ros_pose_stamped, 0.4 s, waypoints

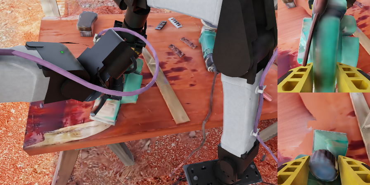R 409 -90 113, 26 12 -96, -24 -95 -19, 46. L 254 -23 146, 63 -25 -73, -36 -93 0, 32. Camera -81 2 556, 56 -19 -80, -19 -98 10
right_pose: {position: {x: 0.4093, y: -0.0901, z: 0.1125}, orientation: {x: -0.981, y: 0.133, z: -0.121, w: 0.079}}
right_gripper: {position: 0.0459}
left_pose: {position: {x: 0.2538, y: -0.0229, z: 0.1458}, orientation: {x: 0.915, y: -0.172, z: 0.359, w: 0.067}}
left_gripper: {position: 0.0319}

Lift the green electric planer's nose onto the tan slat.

right_pose: {position: {x: 0.4021, y: -0.1316, z: 0.1178}, orientation: {x: -0.949, y: 0.282, z: -0.128, w: 0.065}}
right_gripper: {position: 0.0000}
left_pose: {position: {x: 0.2800, y: -0.0467, z: 0.1851}, orientation: {x: 0.876, y: -0.262, z: 0.377, w: 0.146}}
left_gripper: {position: 0.0000}
